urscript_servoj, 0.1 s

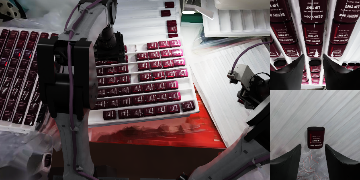R joints -44 126 85 -53 -19 -107, 300 -384 77, 18 28 -94, 88 -47 3, 44. L joints -4 131 105 -64 0 -101, 443 61 125, 0 -1 -100, 99 12 0, 34. Camera 42 -24 800, 37 5 -93, 3 -100 -4
servoj([-0.7602, 2.1989, 1.4831, -0.9283, -0.3368, -1.8640]) # right
rq_move(127) # right
servoj([-0.0715, 2.2852, 1.8353, -1.1169, 0.0054, -1.7659]) # left
rq_move(157) # left

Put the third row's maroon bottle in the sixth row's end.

servoj([-0.7521, 2.0826, 1.4967, -0.9468, -0.3470, -1.8648]) # right
rq_move(125) # right
servoj([-0.0690, 2.3005, 1.8295, -1.1124, 0.0064, -1.7629]) # left
rq_move(159) # left
